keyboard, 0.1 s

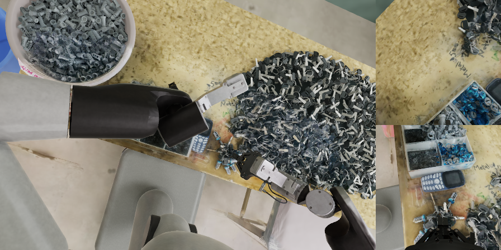R 291 716 -67, -54 75 39, 51 -8 85, 0. L 109 687 108, 13 93 35, 50 24 -83, 11. Camera 804, 19 98 4, 98 -19 0

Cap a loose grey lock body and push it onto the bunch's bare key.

L> d1 r1 s2 e4 j1 x11
